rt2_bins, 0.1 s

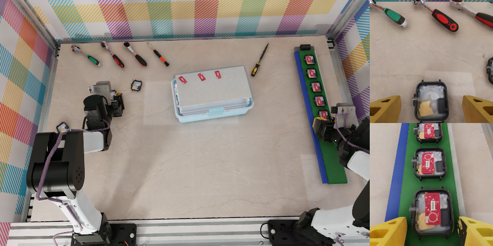R 354 -442 47, 79 2 -61, 1 -100 -1, 46. L 475 323 37, 88 5 -48, 5 -100 0, 55. Camera 28 38 902, 36 1 -93, -2 -100 -2

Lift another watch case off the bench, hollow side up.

0 127 134 136 130 134 128 113 128 128 128 128 128 128 100
